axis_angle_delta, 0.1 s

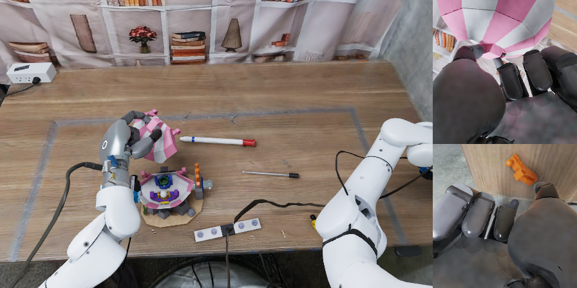R 383 -683 63, 7 -8 -99, 66 75 -1, 36, tips -49 -141 234, -48 -186 234, -14 -138 140, 5 -143 133, 21 -150 124. L 547 111 231, 60 -60 -53, 70 71 -1, 18, tips -63 154 218, -63 183 219, -32 150 130, -10 154 129, 2 168 110. Camera 34 -9 875, 57 -4 -82, -7 -100 0

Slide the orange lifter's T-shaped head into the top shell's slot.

right position: -0.2 -0.1 -0.7; rotation: 0.29 -0.56 -0.78 1.0; gripper: 3.8; thumb: 0.0 -0.1 0.0; index: 0.0 0.0 0.0; ring: 0.0 0.0 0.0
left position: 0.0 0.0 0.0; gripper: 1.1; thumb: 0.0 0.0 0.0; index: 0.0 0.0 0.0; middle: 0.0 0.0 0.0
